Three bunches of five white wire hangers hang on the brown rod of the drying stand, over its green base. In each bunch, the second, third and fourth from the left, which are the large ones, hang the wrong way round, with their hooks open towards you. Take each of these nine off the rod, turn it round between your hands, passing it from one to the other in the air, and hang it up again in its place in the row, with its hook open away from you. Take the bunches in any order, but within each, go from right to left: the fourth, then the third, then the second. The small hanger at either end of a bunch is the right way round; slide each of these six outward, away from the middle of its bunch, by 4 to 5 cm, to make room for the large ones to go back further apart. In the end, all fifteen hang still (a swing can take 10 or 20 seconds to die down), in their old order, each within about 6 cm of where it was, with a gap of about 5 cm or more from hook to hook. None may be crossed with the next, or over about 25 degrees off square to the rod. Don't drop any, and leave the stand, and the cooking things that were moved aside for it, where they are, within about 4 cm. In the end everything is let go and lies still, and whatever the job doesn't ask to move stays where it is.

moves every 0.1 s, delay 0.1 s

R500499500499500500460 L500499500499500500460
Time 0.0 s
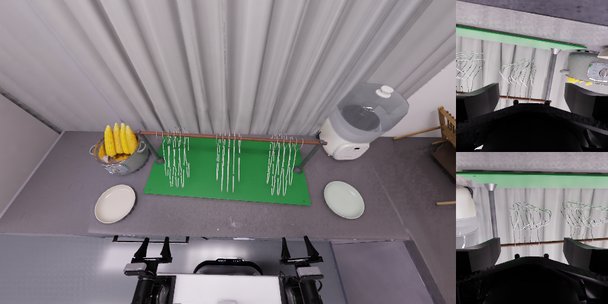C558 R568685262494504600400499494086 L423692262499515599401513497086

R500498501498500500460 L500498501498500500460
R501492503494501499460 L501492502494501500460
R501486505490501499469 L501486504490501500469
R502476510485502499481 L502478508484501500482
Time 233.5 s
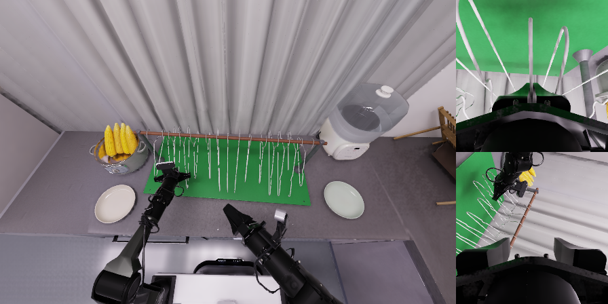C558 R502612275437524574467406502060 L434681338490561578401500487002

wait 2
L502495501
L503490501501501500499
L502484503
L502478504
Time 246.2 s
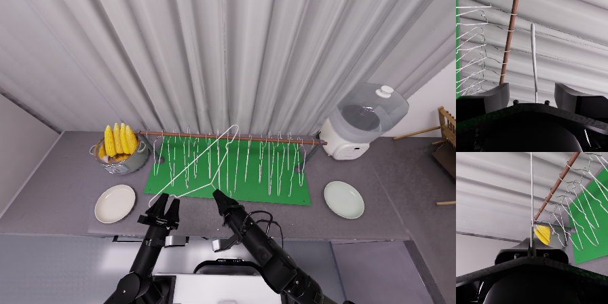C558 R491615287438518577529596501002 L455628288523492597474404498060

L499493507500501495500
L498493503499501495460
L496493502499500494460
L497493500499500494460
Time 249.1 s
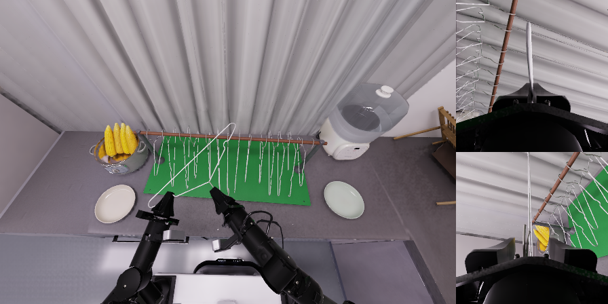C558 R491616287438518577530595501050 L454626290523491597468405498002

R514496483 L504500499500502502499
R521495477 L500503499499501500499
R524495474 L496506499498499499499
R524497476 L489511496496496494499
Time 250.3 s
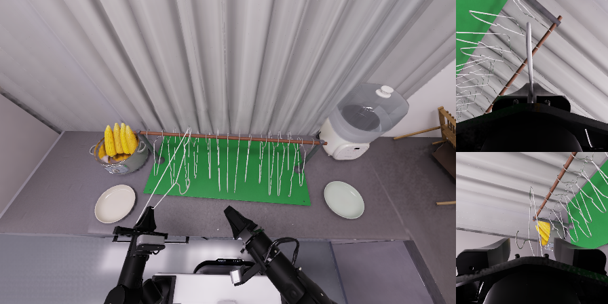C558 R502611273437517576528596502059 L432640281495510599436423505002

R500505503 L487532490485489477499
R500504503 L502530497485493476499
R499504502 L514527502486495476499
R499504502 L528523516489497474499
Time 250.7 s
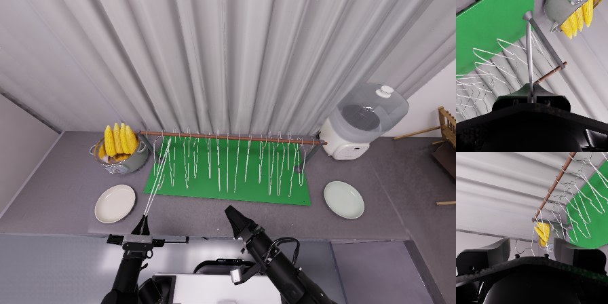C558 R503612273438517577529596501059 L426650276487531594415447506002

R498503501 L536521528490497474499
R498503501 L538516543494496474499
R499503501 L538511554497496476499
L532507564501495479499
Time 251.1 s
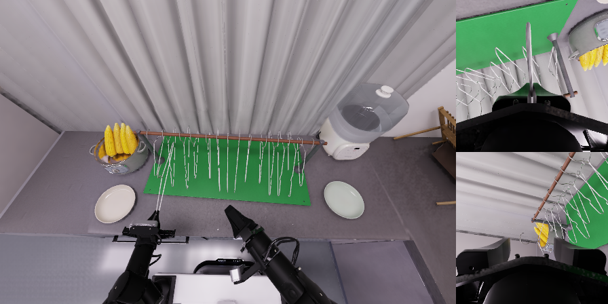C558 R502612273438518577529596501059 L433658284489547588403476501002

L527505569502495481499
L520503570504496484499
L516500570506496487499
L512498564506498490499
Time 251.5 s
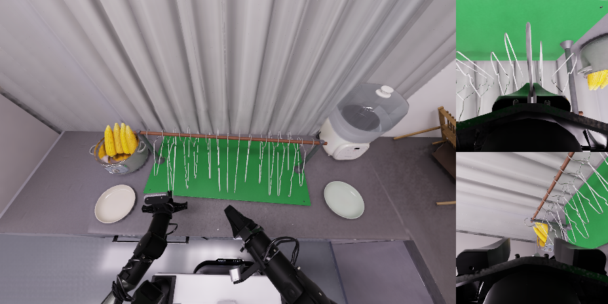C558 R502612274438518577529596501059 L439664308488552584401497488002

L509496559506500492499
L505493551507503496499
L503491545507504499499
L503492537507504500499
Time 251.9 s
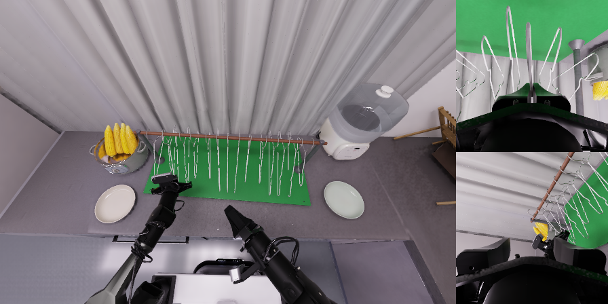C558 R502613274438518577529596501059 L439668326487553584402503483002

L503492532507503500499
L503498525506502500499
L503502520505501500499
L503507513503501501499
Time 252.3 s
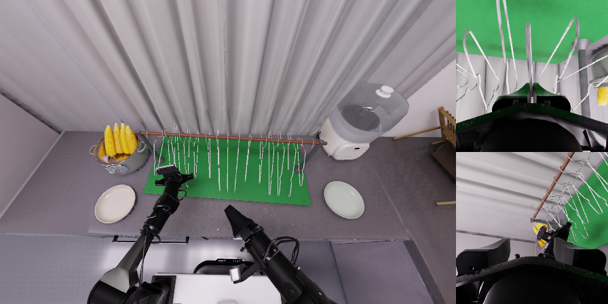C558 R502613274439518577529596501059 L438675335484554583402502480002

L502510509502502501499
L502507505502502502499
L501504502501502502499
L502497499502503501499
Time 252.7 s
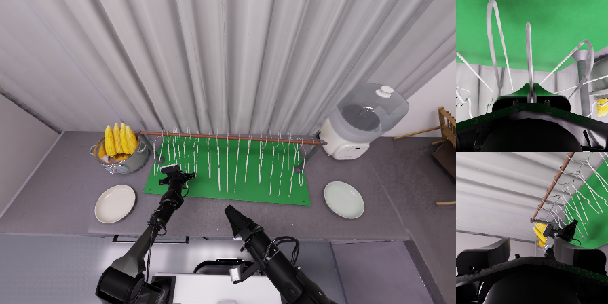C558 R502613274439518577530596501059 L437682338481555581403500477002

L502493498503503501499
L503492497503503501499
L503492497502503501499
L503492496502504501499
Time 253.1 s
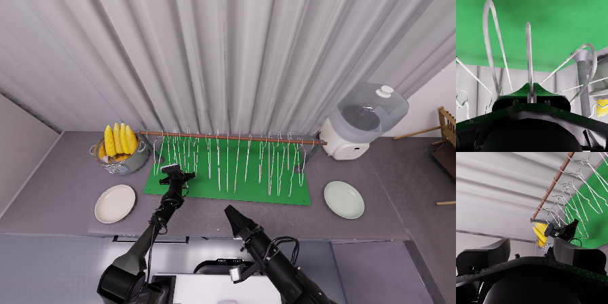C558 R502613274439518577530596501059 L437683339480555581403500477002

L502492496502504501499
L503492496502503500499
L502493497
L501493498
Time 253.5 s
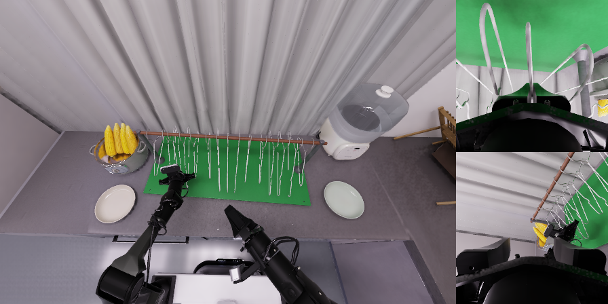C558 R502613274439518577530596501059 L437683338482555582402500478002

L501493499
L501494500
L501495501
L501497501
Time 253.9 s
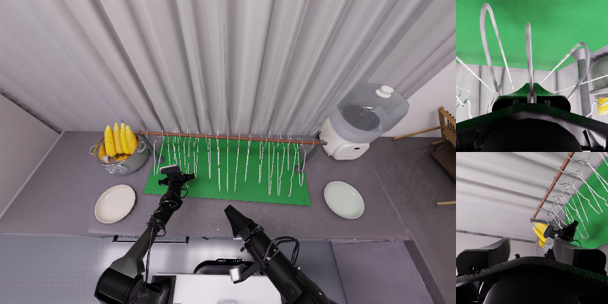C558 R502613274439518577530596501059 L437682338482554582402500479002

L501498501
L501498501
L501498501
L501498501
L501498501
hold
L501498501
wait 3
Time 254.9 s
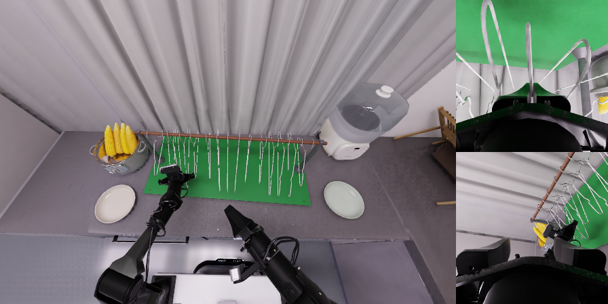C558 R502613274439518577529596501059 L437681338482554582402500479002

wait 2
L502501499
L503501499500501500499
L502501500
hold
L500504500499500501499
L500506500
L500507501
L500509501498500501499
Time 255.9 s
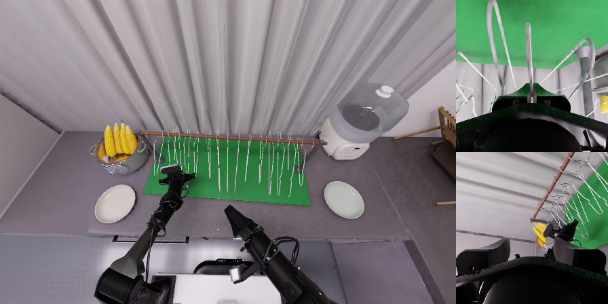C558 R502613274439518577529596501059 L438681338483553583402500480002

L500509501
L500509500
L500507500498500500514
L500507500498500500512
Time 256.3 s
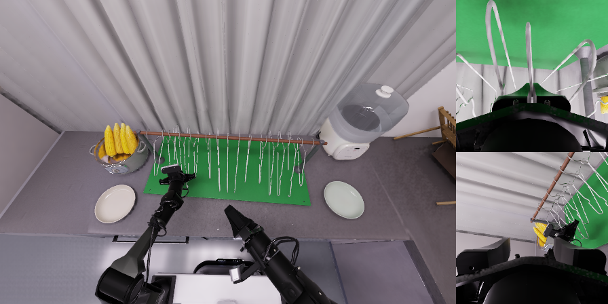C558 R502613274439518577529596501059 L438681338483554583402499480004

L500506500498500500508
L500507500
L500506500
L499505500
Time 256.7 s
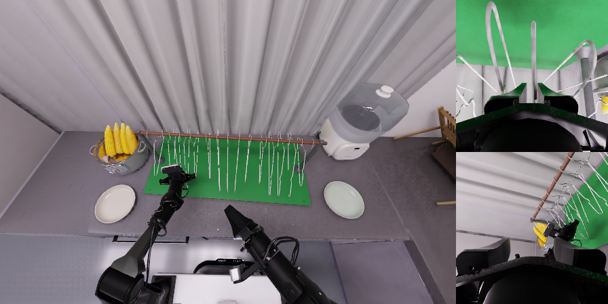C558 R502613274439518577529596501059 L438682338483554582402499480013

L500501499
L500498498
L501491495
L501485492
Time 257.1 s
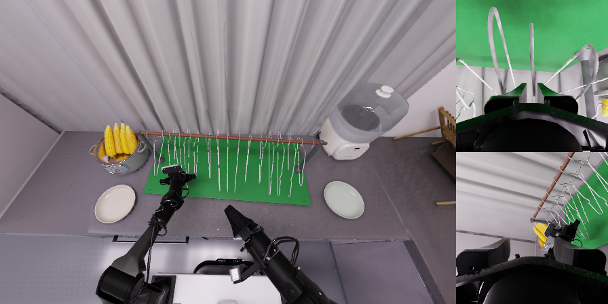C558 R502613274439518577529596501059 L438683338483555582402499481013

L501473487501500500500
L500463483
L495457482504500502508
L491455483505499504508
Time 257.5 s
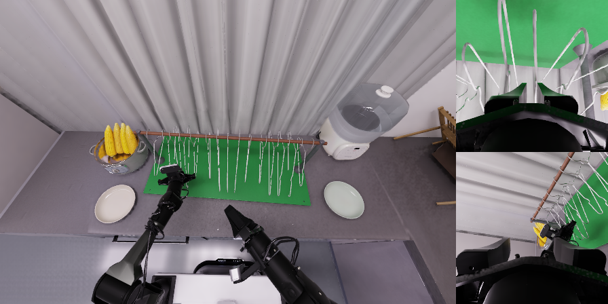C558 R502613274439518577529596501059 L439673334484554582402499481017

L487458485505500504500
L486461487504500504500
L489479496500501500500
L491497504496501497500
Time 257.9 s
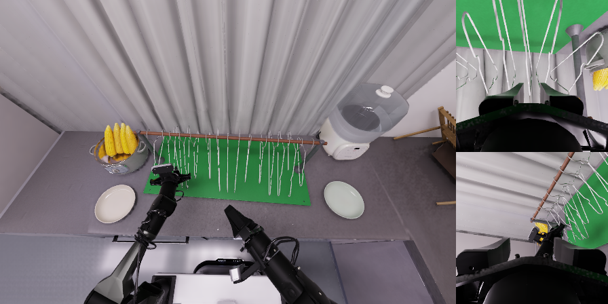C558 R502613274439518577529596501059 L436661331483550585402496482021

L488506508493501495500
L486508509491501496500
L485514510489502496500
L485519511488503496500
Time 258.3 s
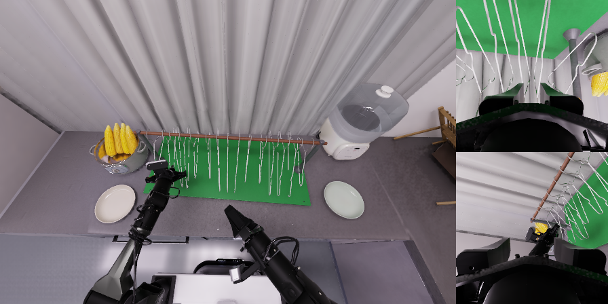C558 R502613274439518577529596501059 L432663332485558580402500482021

L489526513490503497500
L493530514494502498500
L497529514
L499527514500500499500
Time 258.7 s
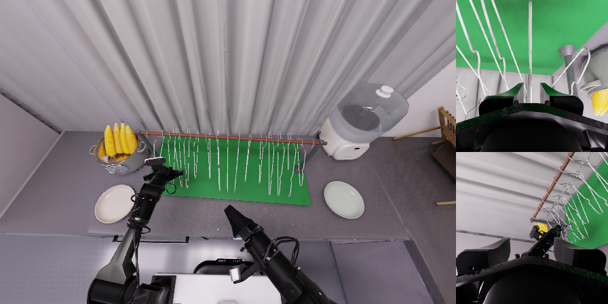C558 R502613274439518577529596501059 L428671335487568573401499484021

L499523513
L498519511
L498512509502500499500
L498508507
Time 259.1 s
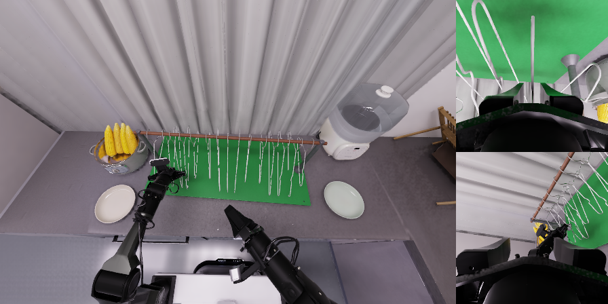C558 R502613274439518577529596501059 L428680338487569571401498484021

L499503505
L499501504
L499500504
L499499503
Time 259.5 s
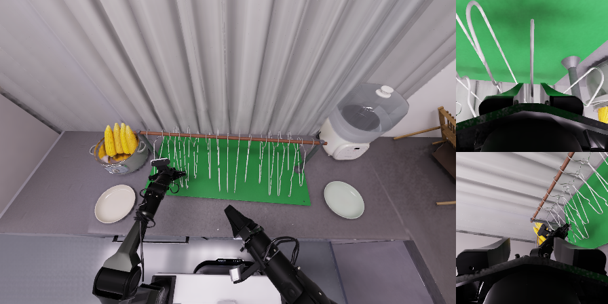C558 R502613274439518577529596501059 L428681338487569571401498484021

L499499503
L499499503
L500499503
hold
hold
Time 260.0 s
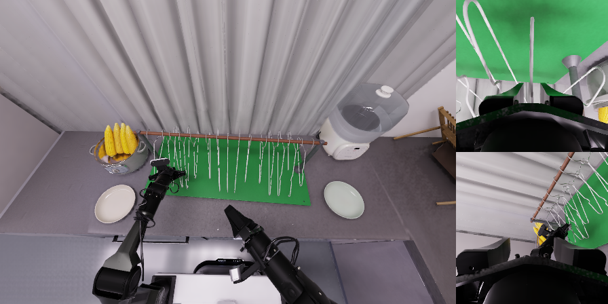C558 R502613274439518577529596501059 L428681339488568572401499484021

hold
hold
hold
L500500500500500500479
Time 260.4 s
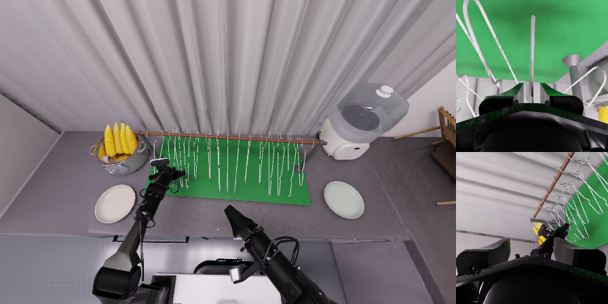C558 R502613274439518577529596501059 L428681339488568573401500484021

L500500500500500500479
L500500500500500500492
hold
hold
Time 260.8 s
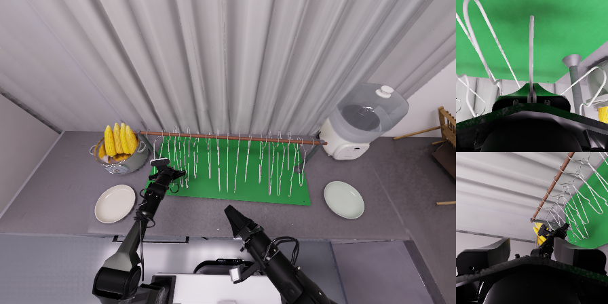C558 R502613274439518577529596501059 L428681339488568573401500484002

hold
L500494501
L501489502501501500499
L500484502
L500480502
L498476504500501499499
L497474505499501499499
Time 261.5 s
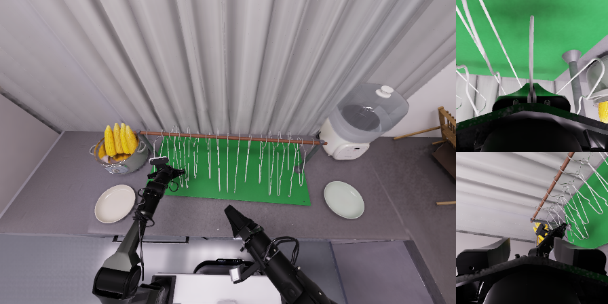C558 R502613274439518577529596501059 L427677340488567573401499485002

L495475506498501498499
L495476506497501498499
L495479506496501498499
L496481506496501498499
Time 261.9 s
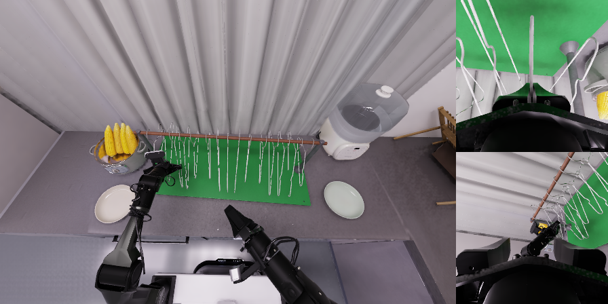C558 R502613274439518577529596501059 L425670343489570571401499485002

L497486506495501498499
L498489506495501498499
L499500507494501498499
L500510507493501498499
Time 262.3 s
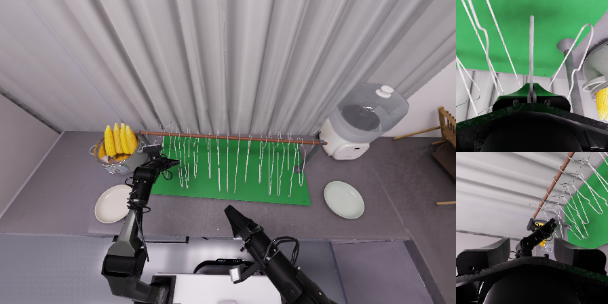C558 R502613274439518577529596501059 L422669346489574566401499485002

L501518504495500497499
L502522500498499497499
L502520496
L503517495502499499499
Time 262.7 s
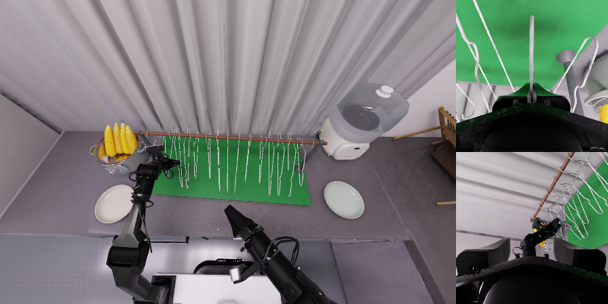C558 R502613274439518577529596501059 L422680347489579560401499484002

L503509492504500499499
L503504490506500500499
L504501487506500500499
L505499484506500500499
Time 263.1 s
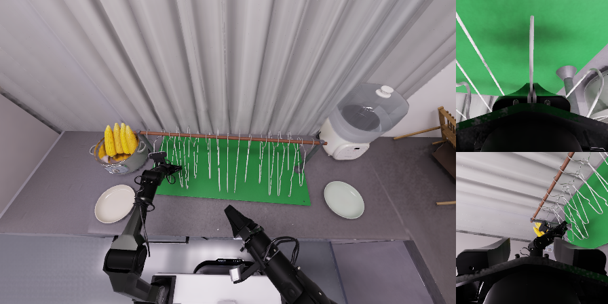C558 R502613274439518577529596501059 L421687344489579560401499483002

L507498481506501499499
L509497478506501499499
L510494472506502500499
L511492467506502502499
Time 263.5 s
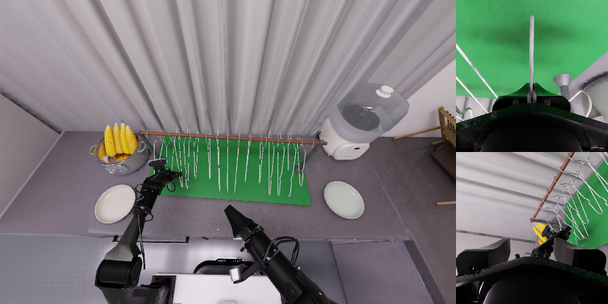C558 R502613274439518577529596501059 L422689337488577563402499483002

L506487456504504507499
L500484449502506513499
L492477441501510521499
L487472436501512528499
